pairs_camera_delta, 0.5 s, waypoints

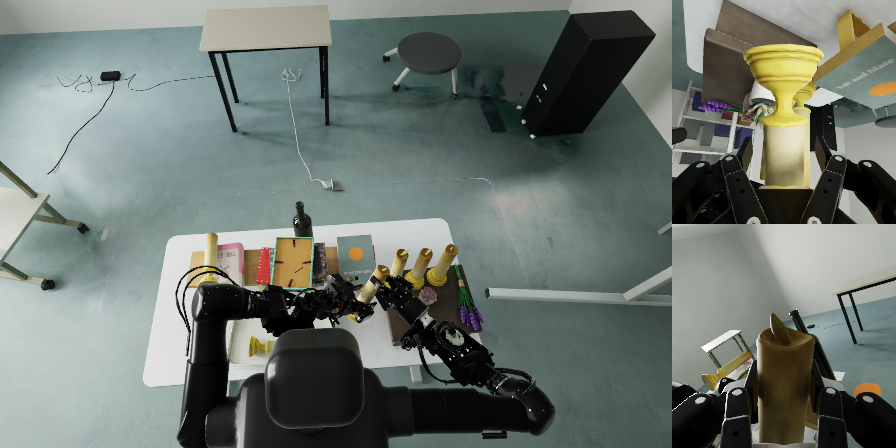R 125 156 1110, -68 -63 37, 66 -30 69, 41. L 96 222 1163, 67 -4 74, -57 -67 48, 69. Camera 1383, 0 -53 -85

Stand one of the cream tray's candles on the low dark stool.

R: position x=+0 y=+0 z=-1 rotation rx=+0.0 ry=-0.3 rz=-0.2 grip=-41 | L: position x=-56 y=+5 z=-36 rotation rx=-0.1 ry=+0.0 rz=+0.0 grip=+1
